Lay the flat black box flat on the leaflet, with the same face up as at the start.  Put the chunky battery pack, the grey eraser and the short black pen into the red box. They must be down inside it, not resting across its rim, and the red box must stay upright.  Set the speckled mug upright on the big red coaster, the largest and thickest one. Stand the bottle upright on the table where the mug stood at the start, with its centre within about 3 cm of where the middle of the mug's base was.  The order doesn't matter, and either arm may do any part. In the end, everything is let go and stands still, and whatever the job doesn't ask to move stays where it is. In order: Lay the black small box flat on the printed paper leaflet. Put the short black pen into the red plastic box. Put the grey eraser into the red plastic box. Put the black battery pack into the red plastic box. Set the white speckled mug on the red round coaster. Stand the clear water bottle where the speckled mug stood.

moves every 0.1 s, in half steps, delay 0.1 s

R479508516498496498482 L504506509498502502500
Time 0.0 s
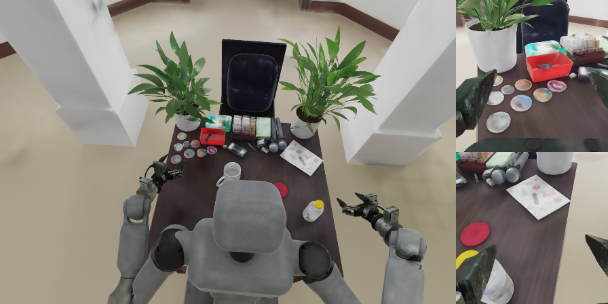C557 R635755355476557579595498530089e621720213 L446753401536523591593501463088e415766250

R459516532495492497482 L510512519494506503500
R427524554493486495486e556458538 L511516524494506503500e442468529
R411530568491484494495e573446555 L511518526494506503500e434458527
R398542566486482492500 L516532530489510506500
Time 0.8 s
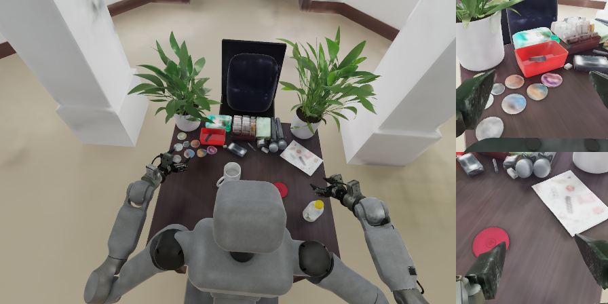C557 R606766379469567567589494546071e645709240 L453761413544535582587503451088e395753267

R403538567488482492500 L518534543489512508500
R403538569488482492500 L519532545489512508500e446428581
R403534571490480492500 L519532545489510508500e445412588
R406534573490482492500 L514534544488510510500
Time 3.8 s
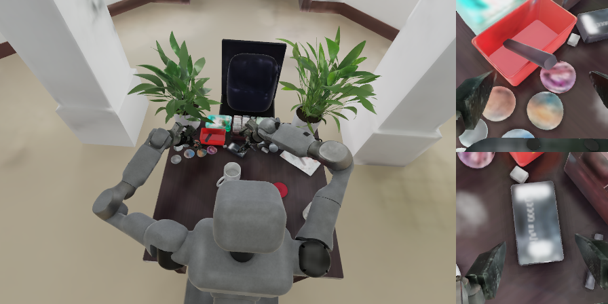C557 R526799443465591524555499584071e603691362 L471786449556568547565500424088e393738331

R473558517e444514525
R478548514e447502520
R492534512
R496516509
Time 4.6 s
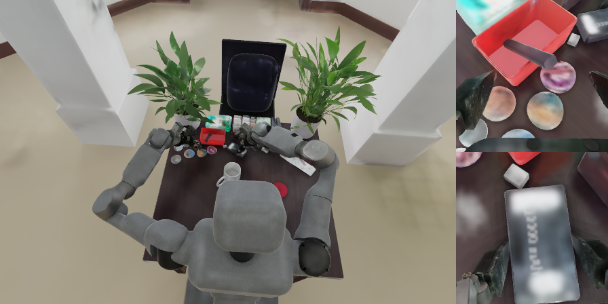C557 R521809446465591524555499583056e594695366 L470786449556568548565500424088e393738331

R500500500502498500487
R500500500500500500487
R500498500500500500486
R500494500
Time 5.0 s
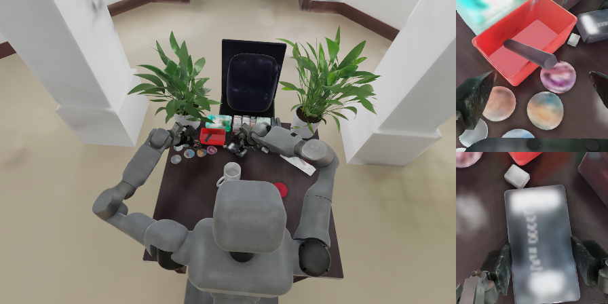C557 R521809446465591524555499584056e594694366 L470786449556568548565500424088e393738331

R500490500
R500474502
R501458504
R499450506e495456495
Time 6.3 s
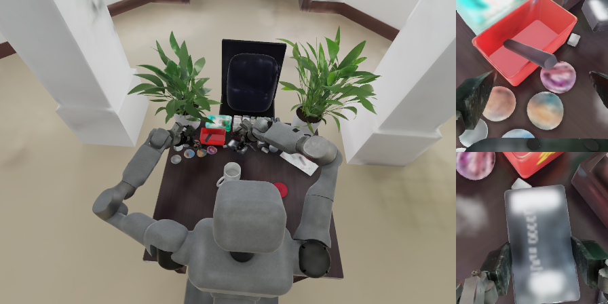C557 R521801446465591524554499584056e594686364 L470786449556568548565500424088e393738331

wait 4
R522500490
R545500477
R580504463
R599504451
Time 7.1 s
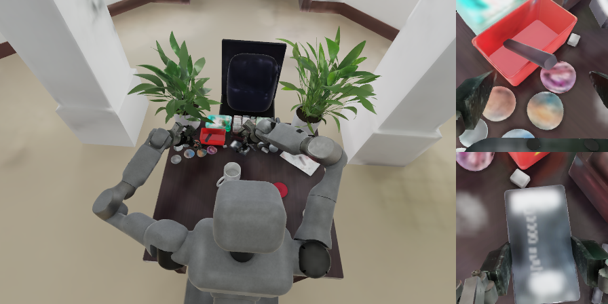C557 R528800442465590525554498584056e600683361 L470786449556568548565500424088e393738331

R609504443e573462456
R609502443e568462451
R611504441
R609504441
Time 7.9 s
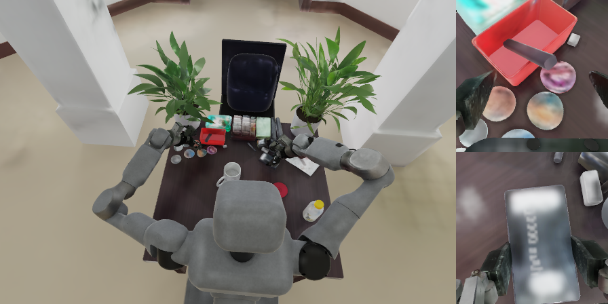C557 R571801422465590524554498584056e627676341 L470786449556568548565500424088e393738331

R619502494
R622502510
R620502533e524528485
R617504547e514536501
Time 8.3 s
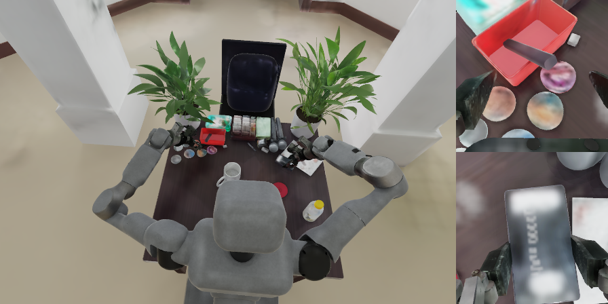C557 R594801423465591523553499585056e633678336 L470786449556568548565500424088e393738331

R604510558
R597514559
R569526544
R544534530
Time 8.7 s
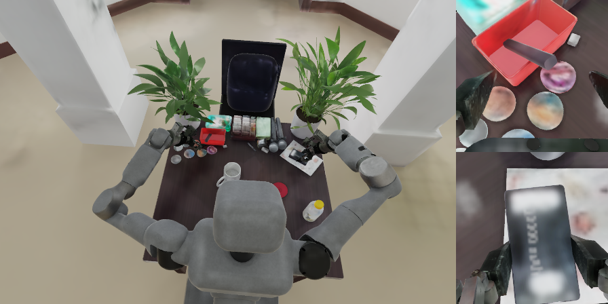C557 R612803434465590525554498584056e632684339 L470786449556568548565500424088e393738331

R518530511
R507520503
R498510498500500500515
R498506498498500500515
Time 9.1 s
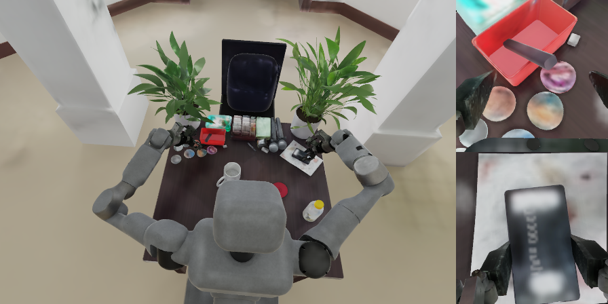C557 R614807435465590525555498584058e631688342 L470786449556568548565500424088e393738331

R497504496498500500512
R500504498
R499506496
R499506496
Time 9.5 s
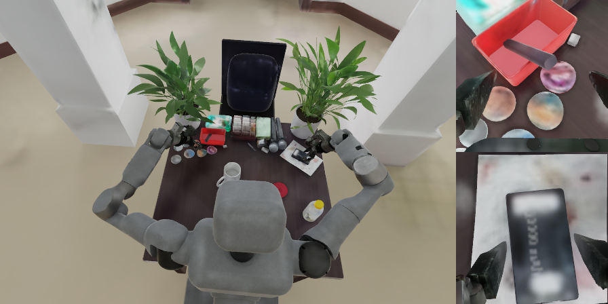C557 R614807435465590525555498584069e631689342 L470786449556568548565500424088e393738331

R499504496
hold
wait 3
R500480500
R498458500
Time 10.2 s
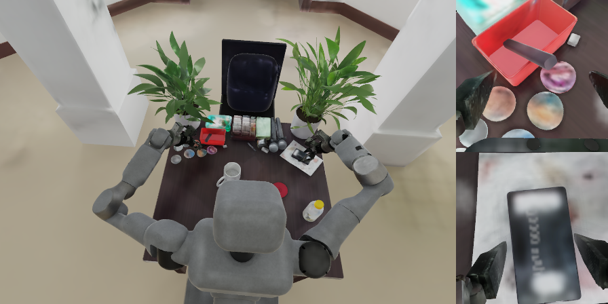C557 R613807435465591523555499584069e631687342 L470786449556568548565500424088e393738331

R485428507502502500500
R475416507502504500500
R449426512504508499500
R434446514504510497500
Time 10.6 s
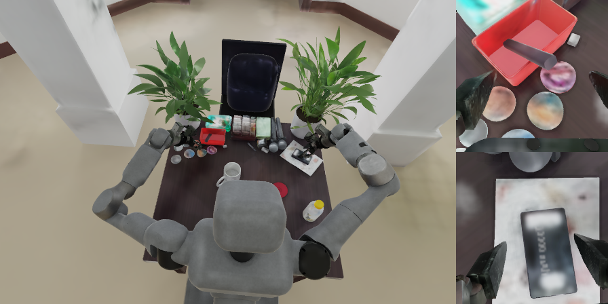C557 R609793436467591526558498581069e631680339 L470786449556568548565500424088e393738331

R405468512504510497460
R390478519504510497460e485484507
R383490514502510498460e479490518
R383496516504512499479
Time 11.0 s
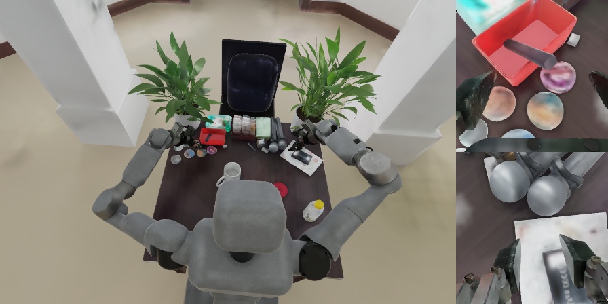C557 R590789440473591531566494575030e628676340 L470786449556568548565500424088e393738331

R384508510504510497491
R384514510502512498500
R384518511502512498500e434490549
R386522513502510498500e422486553
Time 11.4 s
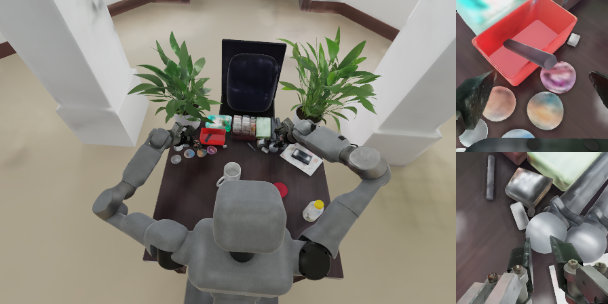C557 R567790443477590536574492567021e620676347 L470786449556568548565500424088e393738331

R400528511501510494500
R405530512501512494500
R422524508501508496500
R440516507502504498500e440492526
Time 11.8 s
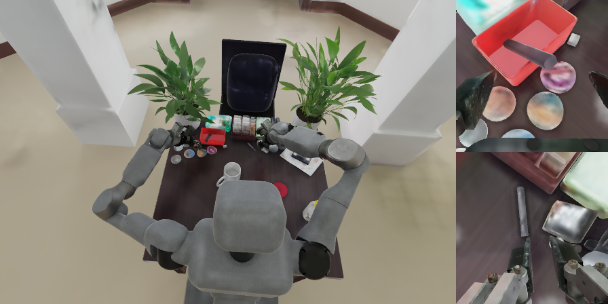C557 R548796446483591538579489561021e607676355 L470786449556568548565500424088e393738331

R476508504e459484512
R501500506
R509498506
R503498504
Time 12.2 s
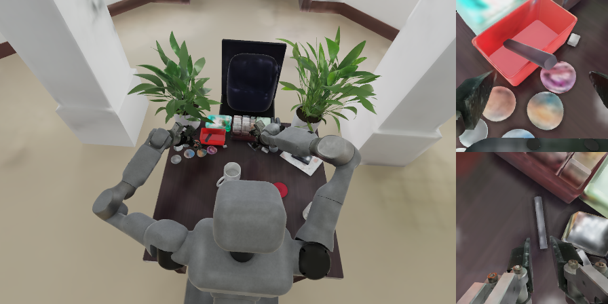C557 R545797446484591539579488560021e601675358 L470786449556568548565500424088e393738331

hold
hold
R502498502
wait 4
R496514511
R490530522
R483550530
R482560534
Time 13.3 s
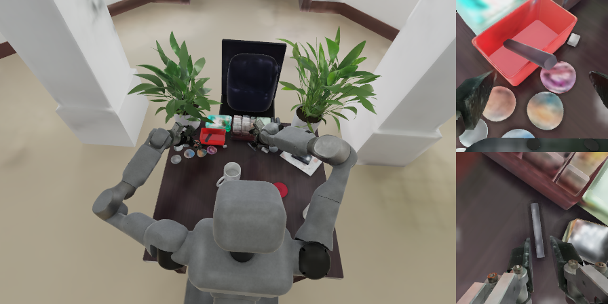C557 R544801450484591539579488560021e598679360 L470786449556568548565500424088e393738331

R485550527
R491538516e472524515
R496522509e481512508
R501516504
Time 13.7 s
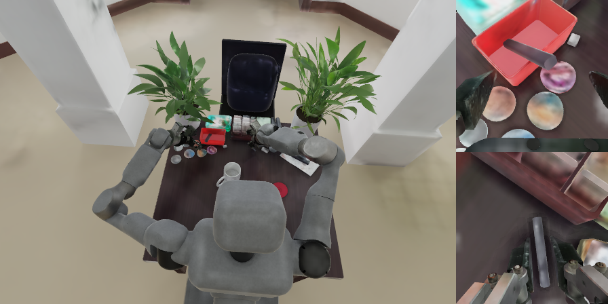C557 R542808455484591539579488560021e593684364 L470786449556568548565500424088e393738331

R500508500500500500479
R500506498500500500479
R500506498498500500487
R500504498498500500492
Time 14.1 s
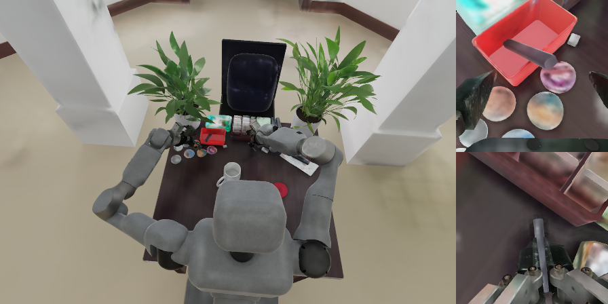C557 R542809455484591539579488559008e592685364 L470786449556568548565500424088e393738331

R500504498500500500492
R499504496500500500492
R499500496
R499496496
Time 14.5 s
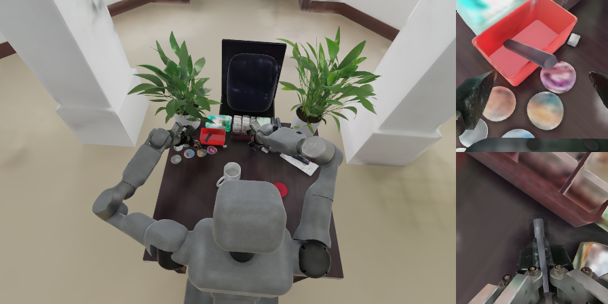C557 R542809455484590540580488559008e592685364 L470786449556568548565500424088e393738331

R499478496
R500462498
R499452506
R499454506
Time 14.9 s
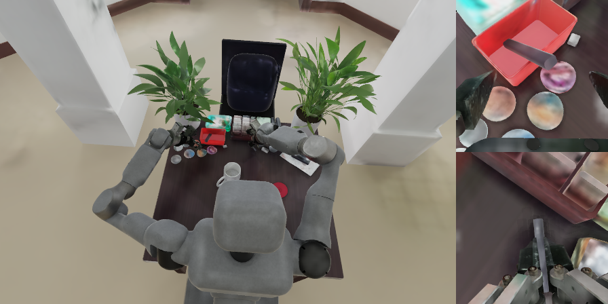C557 R542804454485591539579488560008e593682363 L470786449556568548565500424088e393738331

R499470504
R499484504
R500494502
R500496502
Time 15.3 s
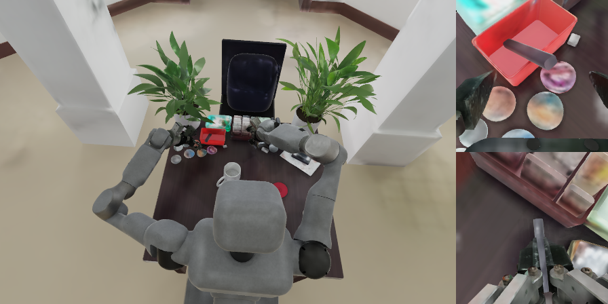C557 R542801455484591539579488559008e593680363 L470786449556568548565500424088e393738331

R500496502
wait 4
R476494500504490501492
R452488503509482502492
R427484503513474504492
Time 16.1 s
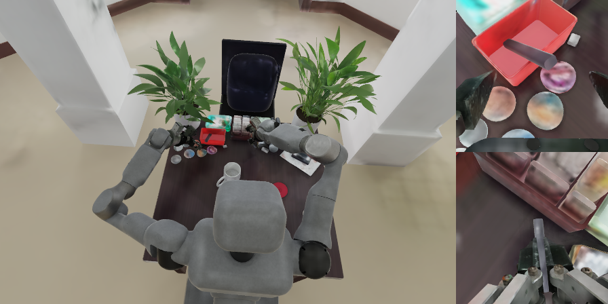C557 R538799455481589541576487564008e593679363 L470786449556568548565500424088e393738331

R414482506517468505492
R410480509517466505492
R412482510517468503492
R414482518517468503492e490528510
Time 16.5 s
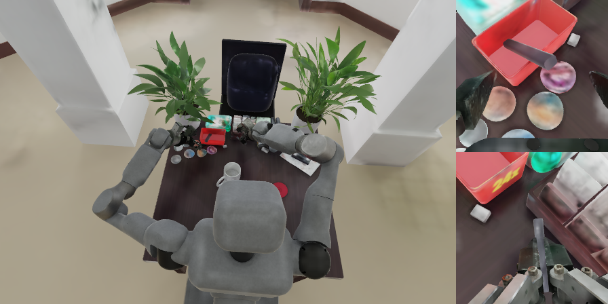C557 R521794458468583547560480577008e589680364 L470786449556568548565500424088e393738331

R414484520517466505492e494540513
R415482526516470509492
R420484531515470505492
R417484536517468503492
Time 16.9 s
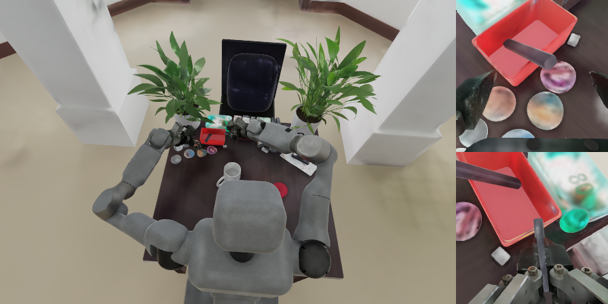C557 R504790463454575547541471587008e585686366 L470786449556568548565500424088e393738331

R422484541519468503492e466558516
R440502538515474503492e474570515
R449512532509482506492
R469542520505490503492
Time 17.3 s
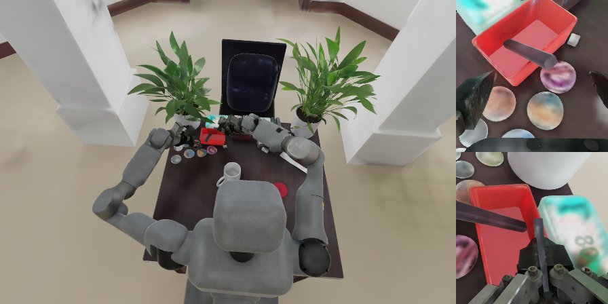C557 R491788470443569544524462590008e579696369 L470786449556568548565500424088e393738331

R484560511502496502492
R496568501e493564503
R499560496e498558500
R495536497
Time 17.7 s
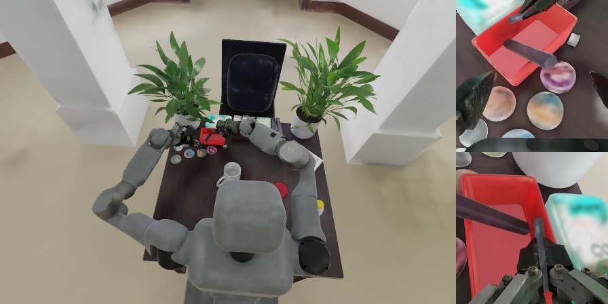C557 R488799472442568544522461589008e575705370 L470786449556568548565500424088e393738331

R500522500
R498508500500500500514
R496506499500498500508
R496504499500498500506e504512499
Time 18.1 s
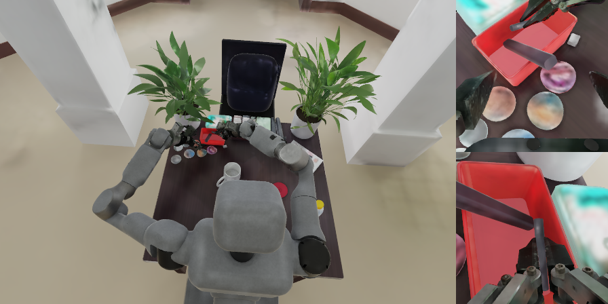C557 R489801472441568544522461590016e575709369 L470786449556568548565500424088e393738331

R498506498e506512499
R498504498
R502504500
R502504500
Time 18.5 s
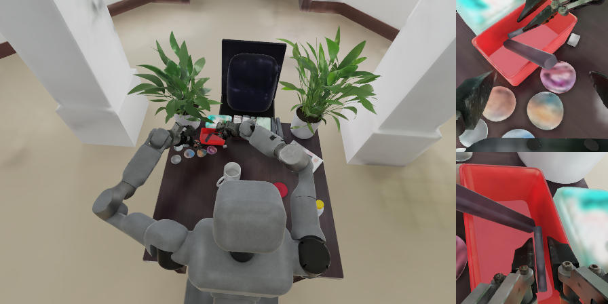C557 R489801472441568544522461590016e576710369 L470786449556568548565500424088e393738331

hold
hold
hold
hold
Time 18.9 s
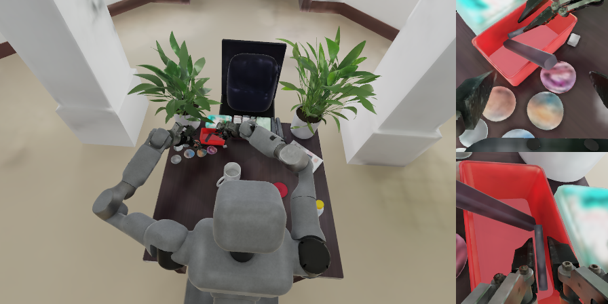C557 R489802472441568544522461590016e576709369 L470786449556568548565500424088e393738331

R502474498
R504450497
R516416487
R530400474500500502500 Le492478501
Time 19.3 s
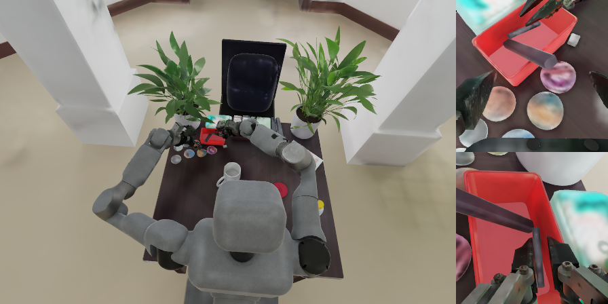C557 R490794470442569543522462590016e582704368 L470786449556568548565500424088e393737331

R554412453499502504540e607442474 Le490472502
R567430437497502507540e623456463
R577450421496502509540 L524494498500496500465
R579456420495500507540 L549488491498494500465
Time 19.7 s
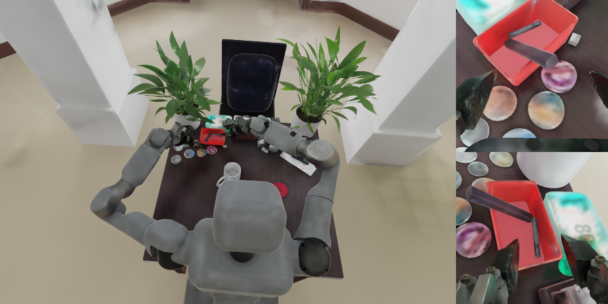C557 R504781459440567543525464590056e602694362 L470785449554569549567501425080e392734332

R582460417495500505532 L588486481498494498474e501460528
R585462419495502505520 L604488481496490501491e502430544
R585464419497502505508 L605500476495490505500
R587464421497502505500 L607506476496490503500
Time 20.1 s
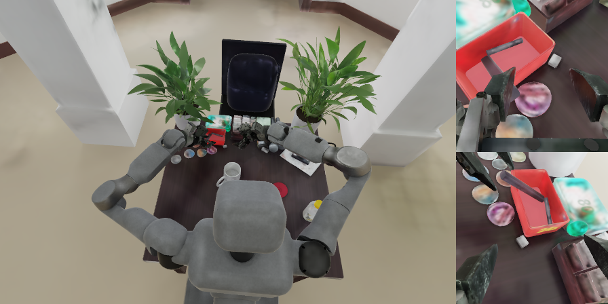C557 R520774443438567541527469591087e622688349 L490783446551569551572498431054e395730339

R587464419495502505500 L606516478494488503500
R585464419495502507500e588500402 L604522479494488503500e550494562
R585464421497504507500e582508397 L604526481494488503500
R583462423497504507500 L600532481494488503500
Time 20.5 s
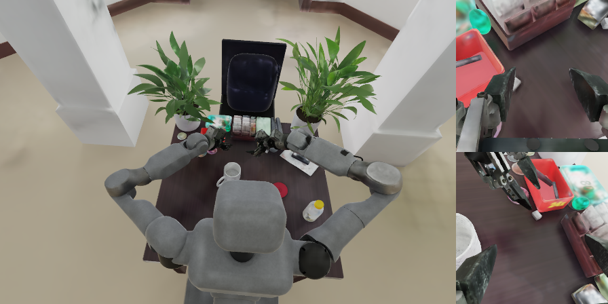C557 R538767427436566540530473592087e639686330 L512785443545571554578498438054e406729351

R583460421495502507500 L598536482494486501500
R585462421495502505500 L595538484492486501500e579508554
R585462423497504505500 L593540485493486503500e586498555
R583460423497504507500 L588538490495486507500
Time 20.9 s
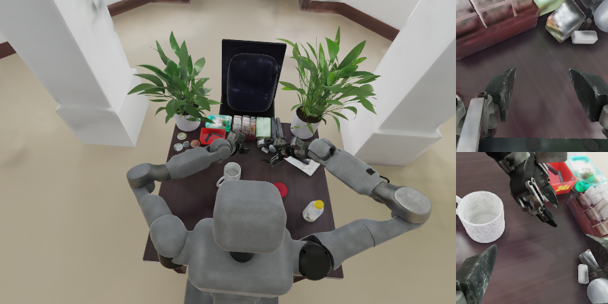C557 R555761411434565538532478592087e651690307 L535791440541573555583495445054e423735361

R584460425498504509500 L587540488495486505500
R584460427497504507500 L583542488493484503500
R584464427497504507500 L557538489493488505500e573482531
R584464427498504509500 L536530495495492505500e550466527
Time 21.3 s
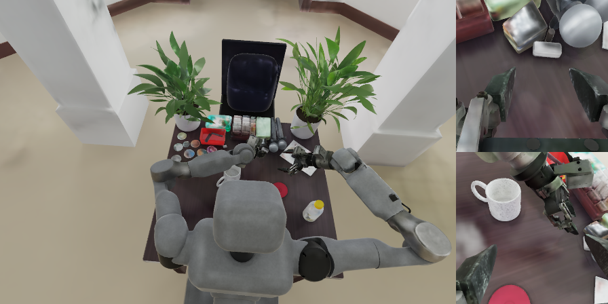C557 R573755394432564537534483593087e656701283 L555796436537575555587492452054e440738368

R584470427500504508500 L500516508500494508500
R586476427500504508500 L487514505499496506500
R586488427497506507500 L479512506501496504500
R591496430497506507500 L480510504e496458513
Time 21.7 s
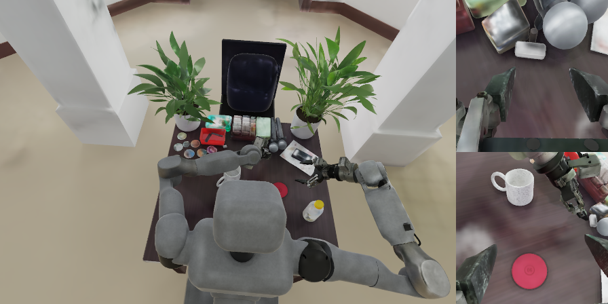C557 R590752378430562535536487593087e654715263 L558797437535575556588493453054e445735371

R588508429498506509500 L482512501499496504500e497452515
R590520428497506507500e470524424 L479508506501498508500
R588530427497506507500e471504430 L485508505
R588538427495506505500 L490506502
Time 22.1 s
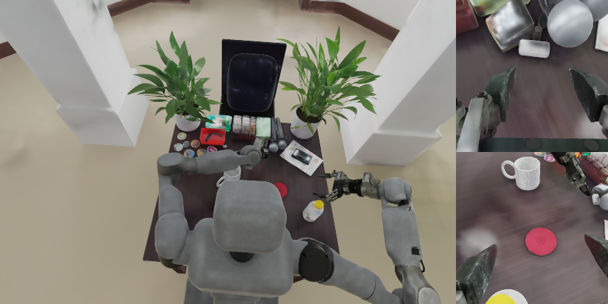C557 R607755362428559536538491592087e648722249 L556798437533576556589495454054e445731372

R588544427493506505500 L494502503
R586542429495504507500 Le500470508
R579546432495504505500e493424461 Le501470508
R573558431491506504500
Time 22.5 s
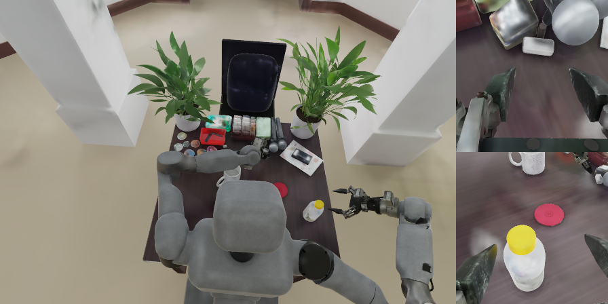C557 R623763348426557535540494592087e644719239 L555798437532576556589496455054e445728373

R536560455493506503500
R504560477494504503500
R473552499e508462509
R461546509e511456514 Le501480506
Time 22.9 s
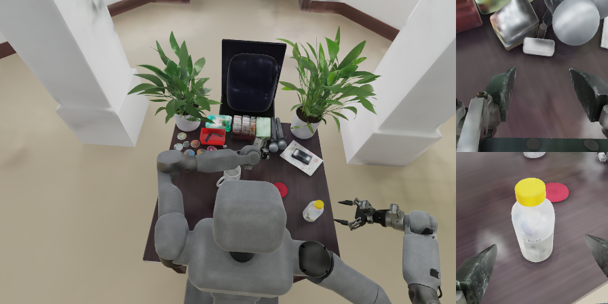C557 R627773344426556537543497590087e644710237 L555798437532576556589496454054e445727373

R470530502 Le501482504
R485510497
R496502499
R496500501
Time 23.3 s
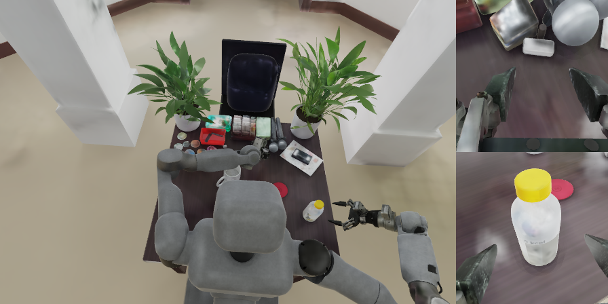C557 R623777344426557535542498591087e645706238 L555798437532576556589496454054e445725374

hold
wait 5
L504512511506504499500
L509526525512506500500
L510544531511506502500
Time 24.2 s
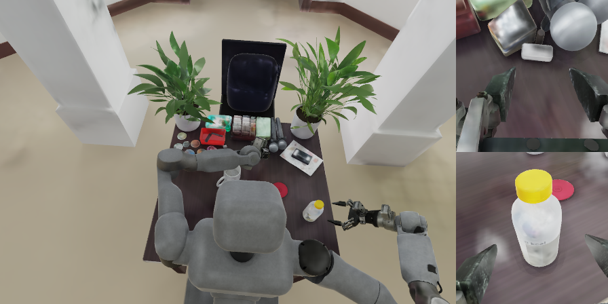C557 R623777344426557535542498591087e645706238 L557800440534573559588497452054e446726374

L514550534509506502500
L510542533506502501500
L504534524
L503520514
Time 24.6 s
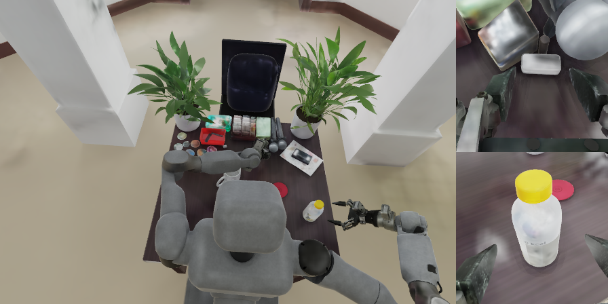C557 R623777344426557535542498591087e645706238 L560807446536570561586500449054e450729374

L501512508
L501506504500500502473e501516496
L500504500500500500473e499514496
L500504498500500500481
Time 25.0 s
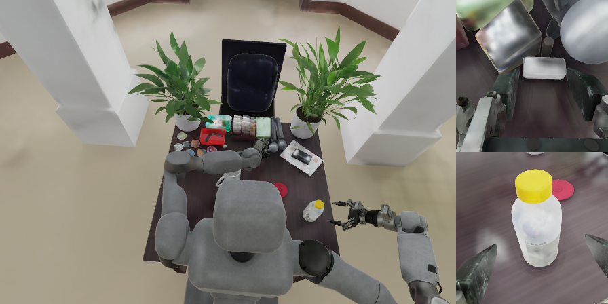C557 R623777344426557535542498591087e645706238 L560808447536570562586500450040e451730374

L498504498500500500488
L498502498500500500488
L498502498500500500488
L495500495
L494498491
L493484483
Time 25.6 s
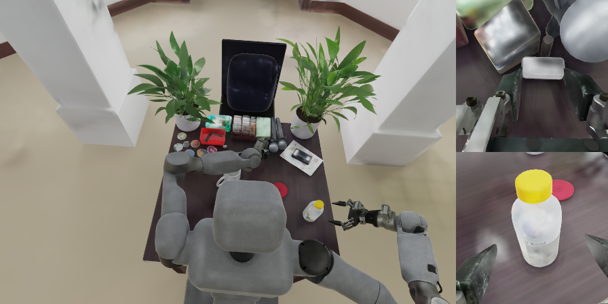C557 R623777344426557535542498591087e645706238 L560808446535570562586501450040e450730373

L492470477
L494454481
L495446485
L499464492
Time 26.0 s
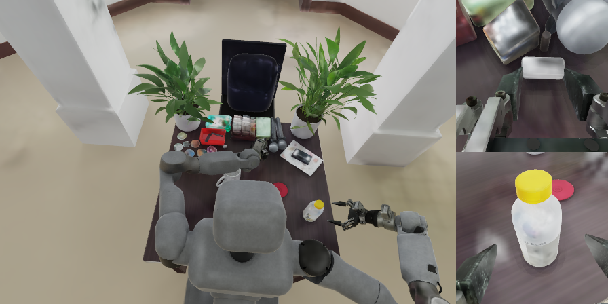C557 R623777344426557535542498591087e645706238 L557802442535571561586501450040e447729373

L502484498
hold
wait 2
L474492503498496502490
L448488504497490507490
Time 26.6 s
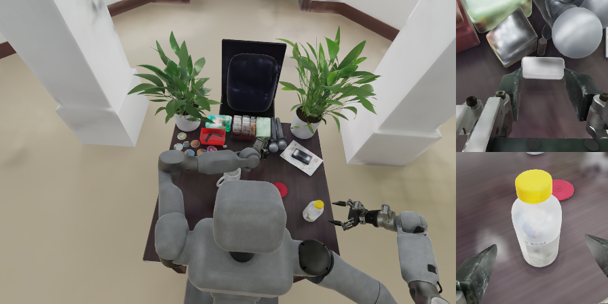C557 R623777344426557535542498591087e645706238 L556800442535571561587501450040e444727373

L417478513496484509490
L407474513496482509490
L395470526496480509490
L399472525496480509490
